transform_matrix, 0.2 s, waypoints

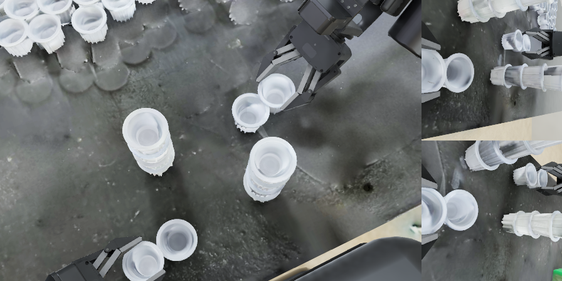R 401 -205 51, -16 75 -64, 98 21 0, 54. L 247 85 51, 18 -85 -50, -98 -21 0, 50. Camera 162 21 753, 28 -13 -95, -42 -91 0
right matrix: -0.132 0.978 -0.158 0.401 0.627 0.206 0.751 -0.205 0.767 0.000 -0.641 0.051; gripper: 0.054
left matrix: 0.109 -0.977 0.185 0.247 -0.489 -0.214 -0.846 0.085 0.866 0.002 -0.501 0.051; gripper: 0.050

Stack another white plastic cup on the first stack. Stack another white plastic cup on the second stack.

right matrix: -0.147 0.975 -0.166 0.397 0.638 0.222 0.738 -0.204 0.756 0.002 -0.654 0.083; gripper: 0.043
left matrix: 0.111 -0.977 0.184 0.250 -0.503 -0.215 -0.837 0.084 0.857 0.000 -0.515 0.081; gripper: 0.045
